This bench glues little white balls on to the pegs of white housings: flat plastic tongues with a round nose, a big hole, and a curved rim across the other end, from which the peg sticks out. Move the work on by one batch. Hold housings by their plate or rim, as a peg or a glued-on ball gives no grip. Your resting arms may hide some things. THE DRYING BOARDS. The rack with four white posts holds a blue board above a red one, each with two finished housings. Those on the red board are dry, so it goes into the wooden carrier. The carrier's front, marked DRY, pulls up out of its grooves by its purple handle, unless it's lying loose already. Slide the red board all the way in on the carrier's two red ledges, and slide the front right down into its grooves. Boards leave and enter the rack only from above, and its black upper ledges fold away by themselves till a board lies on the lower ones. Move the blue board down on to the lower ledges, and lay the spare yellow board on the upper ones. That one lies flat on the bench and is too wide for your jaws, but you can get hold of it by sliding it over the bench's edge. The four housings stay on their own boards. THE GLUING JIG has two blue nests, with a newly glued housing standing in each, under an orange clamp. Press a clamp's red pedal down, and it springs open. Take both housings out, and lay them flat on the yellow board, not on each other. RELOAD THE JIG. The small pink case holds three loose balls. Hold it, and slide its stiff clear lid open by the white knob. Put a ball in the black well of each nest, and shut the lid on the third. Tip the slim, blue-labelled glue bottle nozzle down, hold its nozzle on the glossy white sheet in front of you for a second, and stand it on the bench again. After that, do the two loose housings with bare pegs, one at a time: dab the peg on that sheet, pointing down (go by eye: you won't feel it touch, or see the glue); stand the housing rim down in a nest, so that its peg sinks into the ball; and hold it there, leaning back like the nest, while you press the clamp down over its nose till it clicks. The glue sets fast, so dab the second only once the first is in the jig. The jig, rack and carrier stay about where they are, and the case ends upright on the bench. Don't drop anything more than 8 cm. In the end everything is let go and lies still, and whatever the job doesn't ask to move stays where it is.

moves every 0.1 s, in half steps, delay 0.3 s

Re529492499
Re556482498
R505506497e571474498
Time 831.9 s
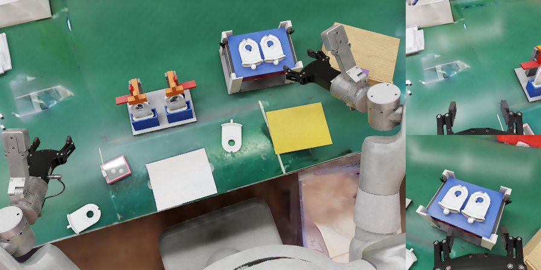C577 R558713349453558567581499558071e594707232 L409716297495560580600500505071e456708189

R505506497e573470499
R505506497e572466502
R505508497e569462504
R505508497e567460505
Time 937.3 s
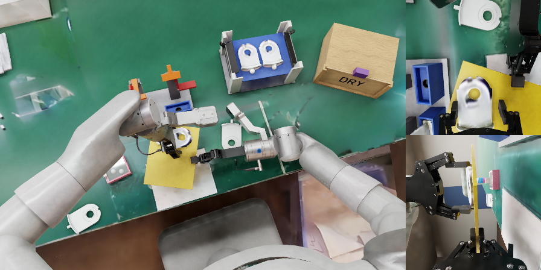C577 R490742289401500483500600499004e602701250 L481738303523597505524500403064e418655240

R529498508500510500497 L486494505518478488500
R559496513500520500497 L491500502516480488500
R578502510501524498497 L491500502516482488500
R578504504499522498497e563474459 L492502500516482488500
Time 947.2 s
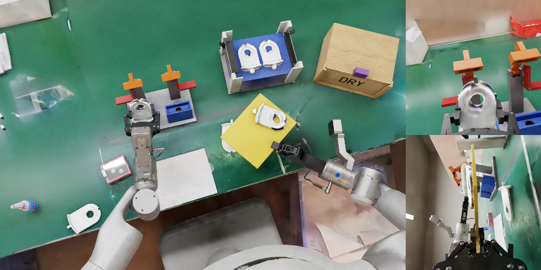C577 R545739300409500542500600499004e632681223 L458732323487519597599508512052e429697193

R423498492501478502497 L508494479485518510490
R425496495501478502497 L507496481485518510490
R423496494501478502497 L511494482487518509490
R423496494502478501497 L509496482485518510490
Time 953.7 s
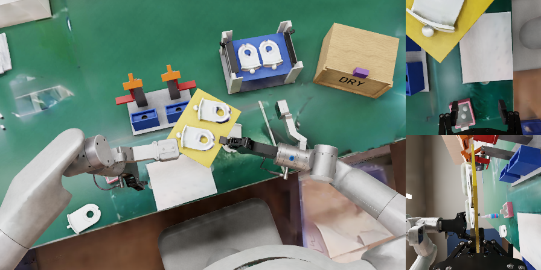C577 R510724300403500525500600500004e625690231 L461727281523597505524499403064e402647214

R542490544498528499497 L503494503
R534492536498522499497 L503494503
R528496534498522499497 L503494503
R534496550500528500497 L503496503
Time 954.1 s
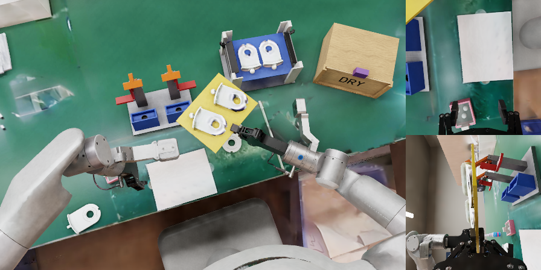C577 R516721307408500540500600500004e627687226 L461727281523597505524499403064e401647214

R530498543500524500497 L501496502
R528502543500522500497
R531502554500526500497 Le499488502
R530502551500524500497 Le499486502
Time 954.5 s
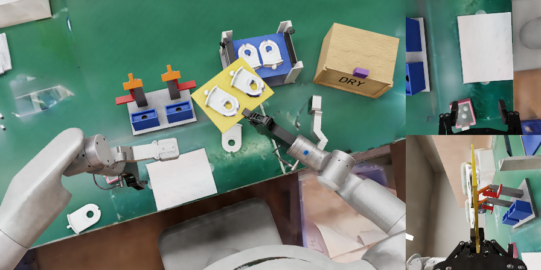C577 R524719317418500557500600500004e626687222 L461727281523597505524499403064e402646215

R527504555499524502497
R529510563499526502497
R525508561500524500497
R521508561502522501497
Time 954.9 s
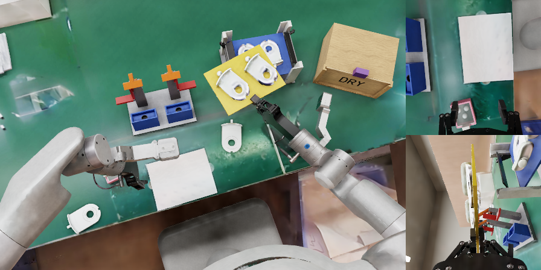C577 R530719327430501571501600500004e623691220 L461726281523597505524500403064e401645215

R519512561502520501497
R515514554500518500497
R510512542500514500497
R502506523502508501497
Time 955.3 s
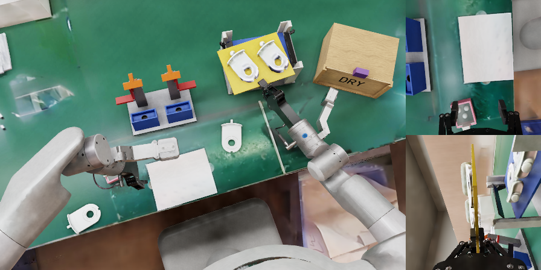C577 R536722340443500582500600500004e617696221 L461726281523597505524500403064e401645215

R500510516502506501497
R500514516
R500514516500504500497
R498510514
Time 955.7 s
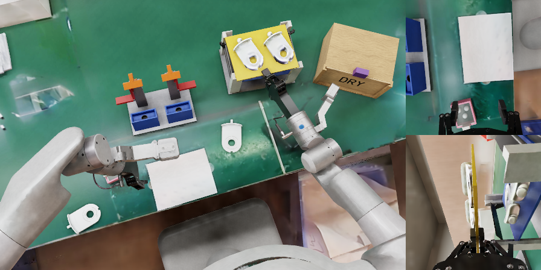C577 R539724347450500587500600500004e612699224 L461726281523597505524500403064e401645215

R497510510501502498497
R498508508501502498497
R498508508
R498508508500502500497
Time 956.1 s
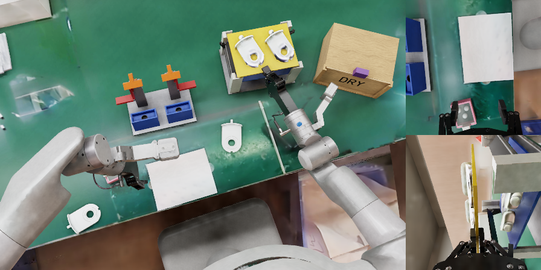C577 R539727350453500588500600500004e609701225 L461726281523597505524500403064e401645215

R498508508
R497504505
R496502501
R494500498
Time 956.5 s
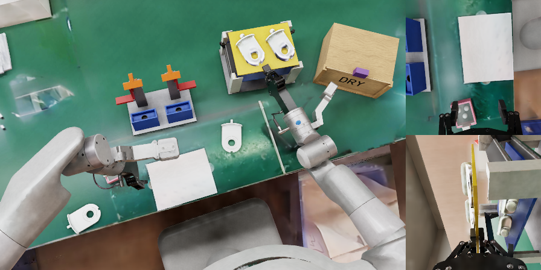C577 R540728352454500589500600500004e608701226 L461726281523597505524500403064e401645215

R494502498
R494502498
R496500499
R496500499
R496500499
R496500499
R496500499
R496500499
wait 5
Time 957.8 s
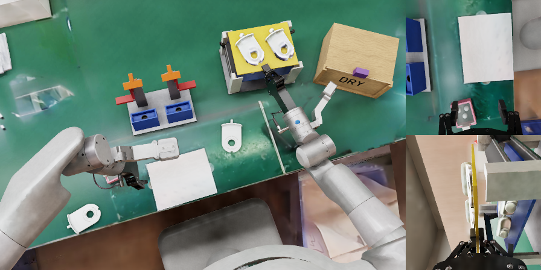C577 R540728352454500589500600500004e608702227 L461726281523597505524500403064e401645215

R501512502
R503522503
R503518503
R500514500
R500512500
R500516500
R499512502
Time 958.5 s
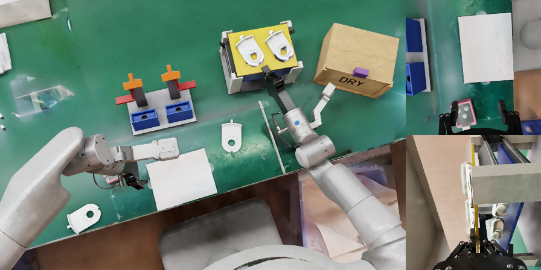C577 R540732352454500589500600500004e607702228 L461726281523597505524500403064e401645215

R500512500
R500512500
R500512500
R500508500
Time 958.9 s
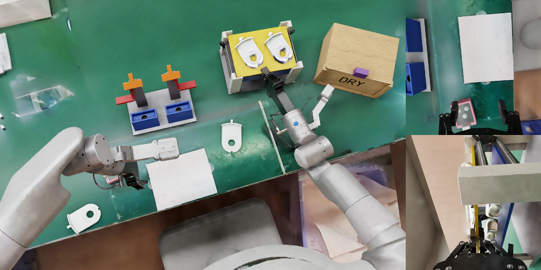C577 R540734352454500589500600500004e606702228 L461726281523597505524500403064e401645215

hold
hold
hold
R500500500500500500540 L492506498502484499463
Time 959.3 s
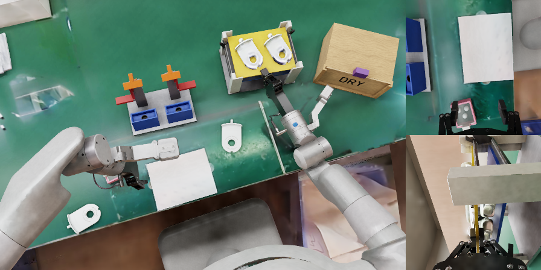C577 R540736352454500589500600500004e605703229 L461726281523597505524500403064e401645215

R500500500500500500540 L484512498502470499463
R512500472501500498540 L481514493502466499473
R525502445501500498540 L483512495502468499491
R532510442499500498527 L487510494502476499500
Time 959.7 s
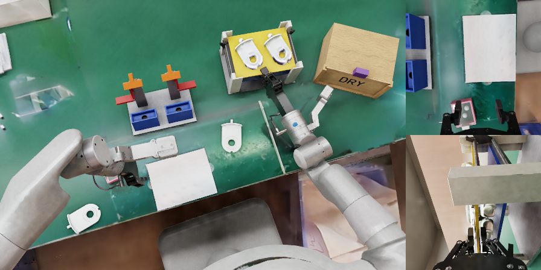C577 R540736352454500589500600500021e606703228 L460727282523597508531501405045e401645213

R502512453504490491515 L486512496503474497500
R473498460516482488500 L483514495503466497500
R454498463521476485500 L477516494502462499500
R449500468523474483500 L479516492502464499500
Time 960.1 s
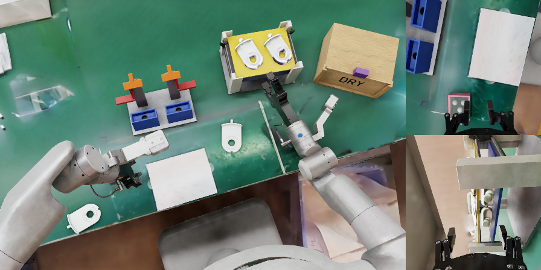C577 R542735344453498588501600503069e609701223 L456729281521596516551503414027e400649207

R447496474524474481500 L481516493503464497500
R446498475524476481500 L481518493503464497500
R447498474525474484500 L479518492502462499500
R447500474525474484500 L480518491502462499500e501510473
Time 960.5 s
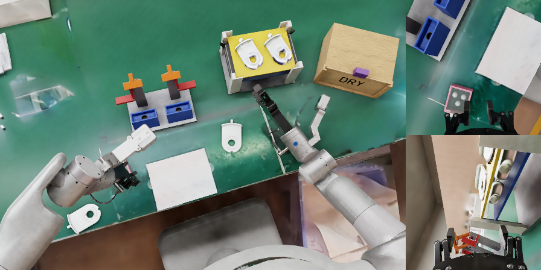C577 R533734336438491578510598519070e611700226 L452732281517596524572504430027e400654201

R448502476523476483500 L480516491503464497500e500500477
R446500475523476483500 L475516493504464499500
R446500475525474482500 L477516494504462499500
R448500476525474482500 L481516493502464499500
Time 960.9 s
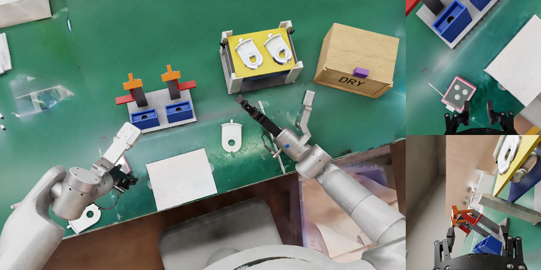C577 R521734330423487563516591538070e611700232 L448735281512595530588504453027e401658195

R448502476525476484500 L479516494502464499500
R446502475525476484500 L479516494503464497500
R446502475525474484500 L479516492503464497500e500500492
R446502475525474484500 L479516494504462499500
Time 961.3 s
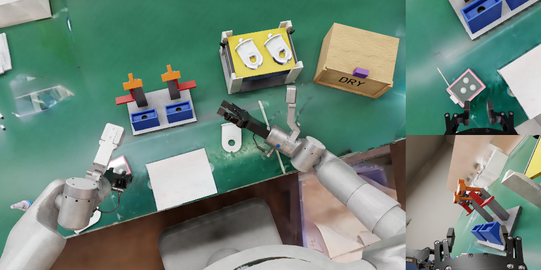C577 R509734324411488545518580557070e609700239 L443738280503593535597505478027e401660191

R448504478525476484500 L479516494504464499500
R446504477525476484500 L484516492503464497500
R445502475525474484500 L481516493503464497500
R443502474525474484500 L483516495502464499500
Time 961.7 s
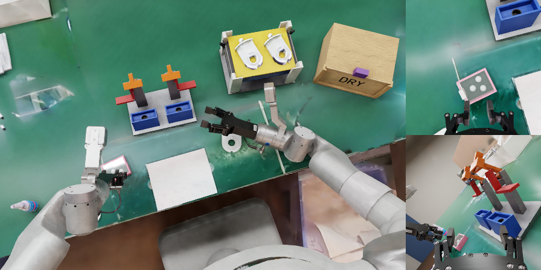C577 R499735318404492528515569571070e607700246 L439740280495592538600504503027e402661189

R442504476524474486500 L481516495502464499500
R443506474524474486500 L482516497505464497500
R443506474525474484500 L488510497502478499500
R443506474525474484500 L497506497500494500500
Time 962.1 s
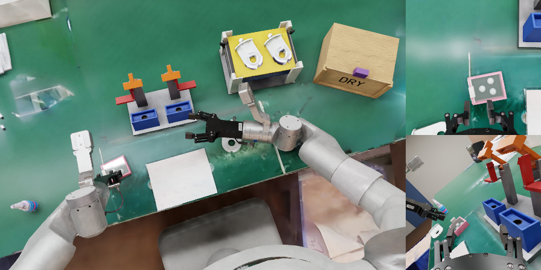C577 R487737311400502506507552585070e602699255 L434743279485591538595502532027e403663189

R442506476524474486500
R442508476524474486500
R441508474525474484500
R441508474525474484500
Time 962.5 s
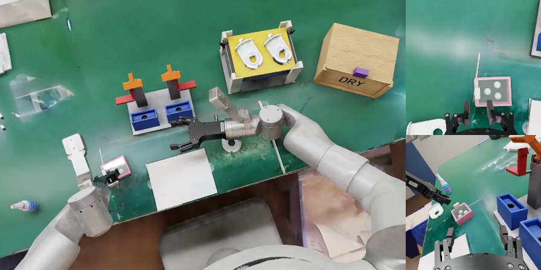C577 R476740305402514489495536593070e596697263 L432745279481591537590500544027e403665189

R441508474524474486500
R441510474524474486500
R445510475524476486500
R452508479520480489500
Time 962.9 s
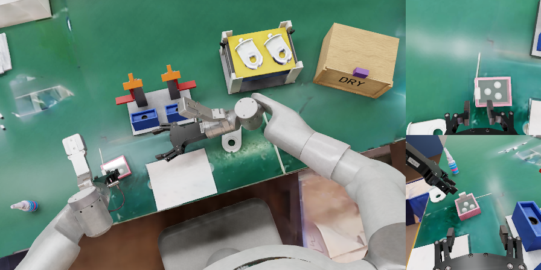C577 R465743299408529474480520596070e586695271 L432745279481591537590500544027e403665189

R463506484515484491500
R479504492507492496500
R483504493507494496500
R484510492508492494500
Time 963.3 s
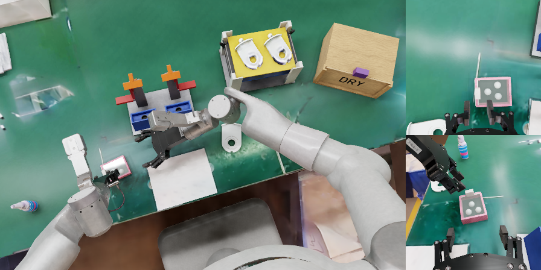C577 R455746294416542466466509594070e576692276 L432745279481591537590500544027e403665189

R480504491507492496500 Le497490505
R483504493507494498500 Le496490507
R489504495505494497500
R489504495505496497500
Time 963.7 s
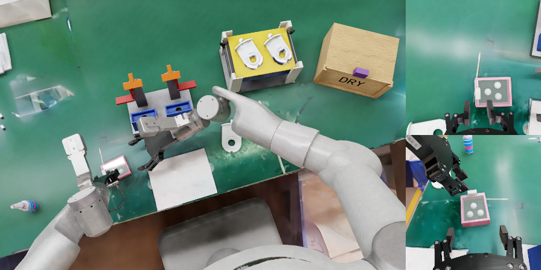C577 R452747292420547464461505592070e571690278 L432745279481591537590500544027e403665189

R488502497505496497500
R489504495503496497500
R491504496503496497500
R495502497
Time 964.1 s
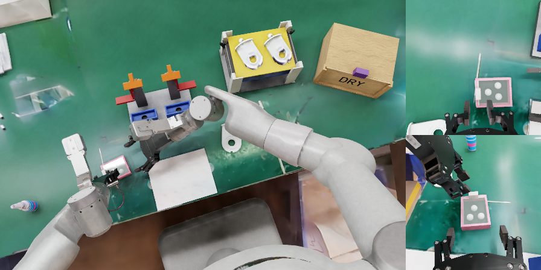C577 R449748291422550462458502591070e568689279 L432745279481591538590501544027e403664190

hold
hold
hold
R491518496 L498512506
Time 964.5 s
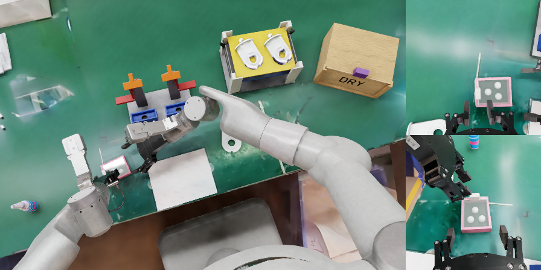C577 R448748290424552462456501590070e565689279 L432745279481591537590500544027e403664190

R482530491 L497522510
R478532488501500502500 L497526510
R483526487 L498522508
R490520489 L499516504
R490514491 L499514502
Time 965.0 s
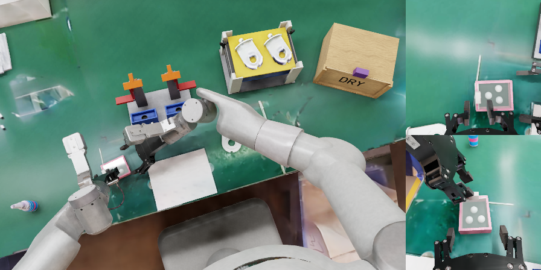C577 R446752290424552462456501590070e562689278 L431747280481591538590500544027e403665191

R489512493 L499514502
R490510491 L499514502
R489508493 L501512502
R491508494 L501512502
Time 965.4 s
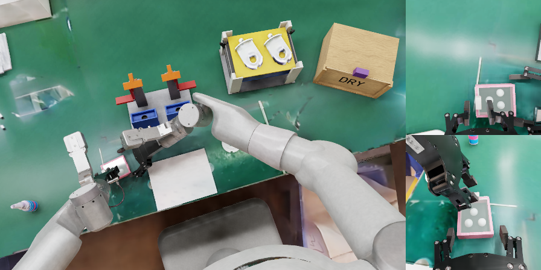C577 R443755288424552462456500590070e558689277 L431750281481591538590500544027e404667192

R491506494 L501510502
R491506494 L499510502
R493504496 L500508500
R496502499 L501506498
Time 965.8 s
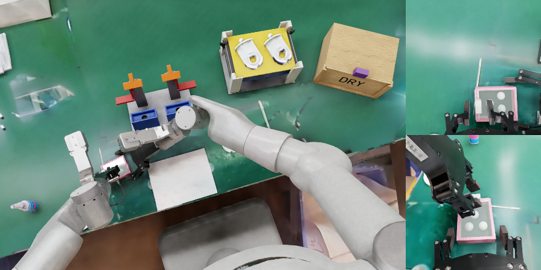C577 R442757287424552462456500590070e556689276 L431752282481591538590500544027e404668193

L503504497
L502502499
hold
hold
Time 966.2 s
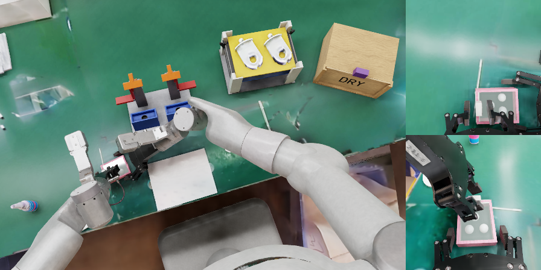C577 R440758287424552462456500590070e555689275 L430753283481591538590500544027e404668193

R500500500500502500460 L502502499498500499473
R500500500500502500460 L502502499498500499474
R502502499500500500460 L500500500500500500484
R502504499498500499460 L501498502501500498491
R502504499498500499460 L501498502501500498491
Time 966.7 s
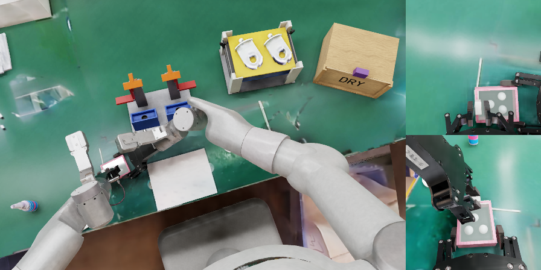C577 R440757287423552463456500590058e555689275 L430754282481591537590501544013e405668193

R502502499500500500460 L501498502502500501491
hold
R502504499
R503504497
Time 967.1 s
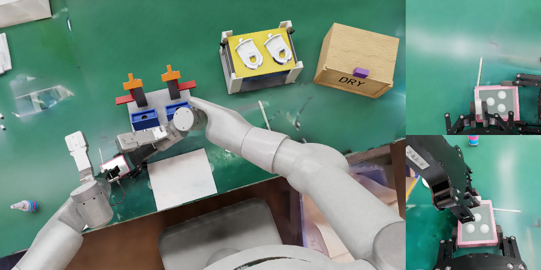C577 R440757287423552462456500590056e555689275 L430754282482591537590500544010e405668193

R503504497
R503504497
R503504497
R503504497
R503504497
R502504499
R502504499
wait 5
L482500491
L463500482
L465500484
L467500485
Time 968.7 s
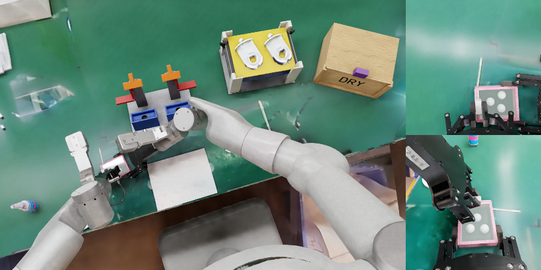C577 R440757287423552462456500590056e555689275 L430754282482591537590500544010e404668192

L465500484
L459500483
L472500488
L475500491
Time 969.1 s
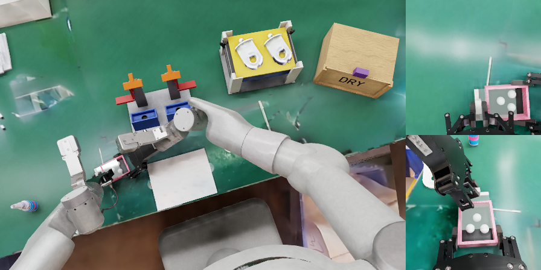C577 R440757287423551462456500590056e555689275 L426754280483591538590499544010e403665190

L475500491
L475500491
L477500492
L477500492
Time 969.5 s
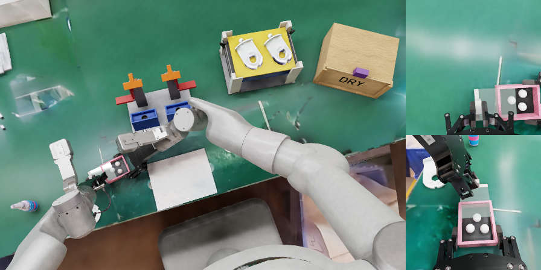C577 R440757287423551462456500590056e555689275 L422753278482591538590499543010e402662187

L477502492
L477502492
L479500492
L483500495
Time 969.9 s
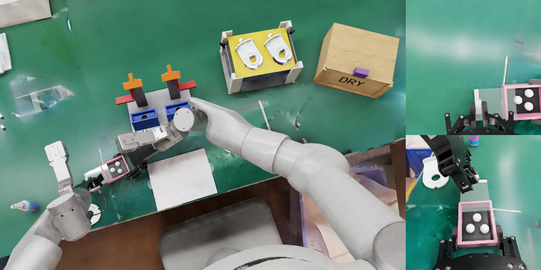C577 R440757287423551462456500590056e555689275 L419753276483591538590499543010e402660185

L486502496
L488502497
L488502497
L488502497
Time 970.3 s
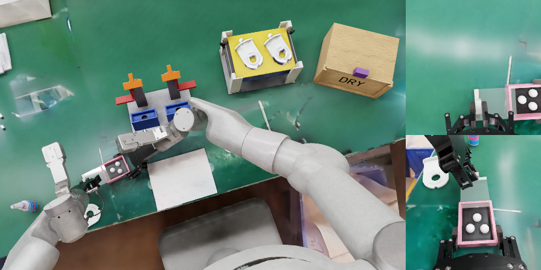C577 R440757287423551462456500590056e555689275 L418753276482591538590499543010e402659185

L490502497
L490500497
L492500498
L494500498
L496500499
L496500499
L496500499
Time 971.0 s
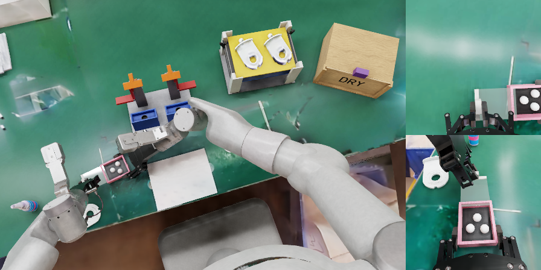C577 R440757287423551462456500590056e555689275 L417753275482591537590500544010e401658185

L496500499
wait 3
Le492476516
Le484452535
Le482442543
Le488442546
Le491450541
hold
hold
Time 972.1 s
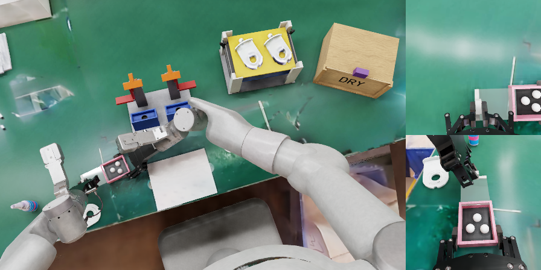C577 R440757287423551462456500590056e555689275 L417754275481591538589500545010e399652190

hold
hold
R500502500500500500516 L503498503501502498514
R500502500500500500516 L505498503501502498512
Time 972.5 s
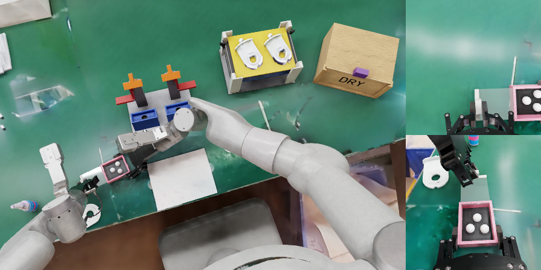C577 R440757287423551462456500590056e555689275 L416754275481591537590500544010e398646195

R500500500500500500514 L512476493498506499510
R498496501 L517456482496512499500
R512474509 L520466493496526501500
R528452518 L517488505496536501500
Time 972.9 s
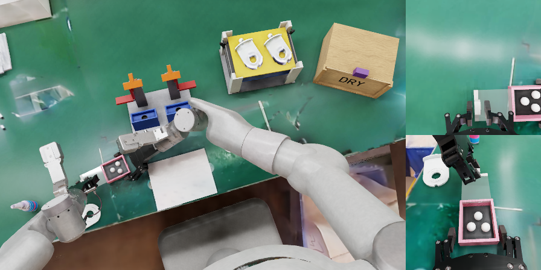C577 R441758286423552462456500590067e555689275 L417753276482591538590500544019e398646195

R544440522499508504500 L519500505494538500500
R551440520501514504500 L514504504491536502500
R537460510501510504500 L508504502494522500500
R544474499500518506500 L510502503496522501500
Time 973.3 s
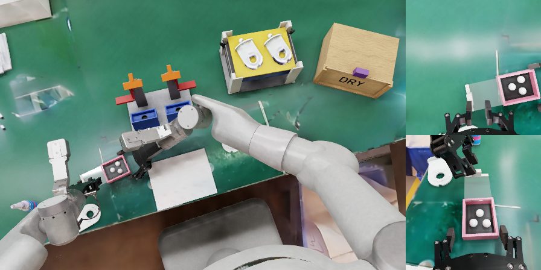C577 R444753288423552463456501590070e562690277 L420747275489592538597502524021e398643191

R556478492500530508500 L514504502493532502500
R552490491497522505500e585510477 L512504501494524500500
R553490489497522505500e578506471 L510504503494524500500
R558480493500530508500 L514504502493532502500
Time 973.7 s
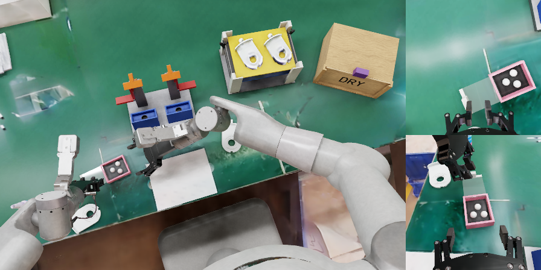C577 R453747289418550473468498595070e578692276 L422747276495593536600504504021e398642192

R549488488498522506500 L510504501496522501500
R551490487499522504500 L510504501494522500500
R558478493500532508500 L512504501491532502500
R549488488497522505500 L512502503496524501500
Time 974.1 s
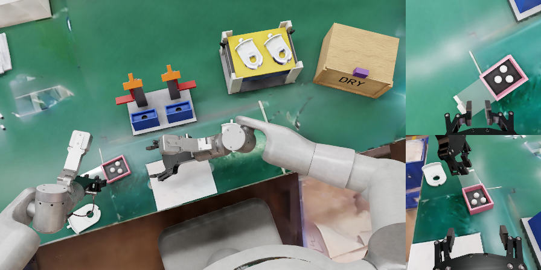C577 R464745287413547488485499599070e596694269 L424747278501594534599505484021e398641195

R550492484497522505500 L510504501496524501500
R557480494500532508500 L515506500492532500500
R549488486498522506500 L510504503494522500500
R547490486498520506500 L508502502495522503500
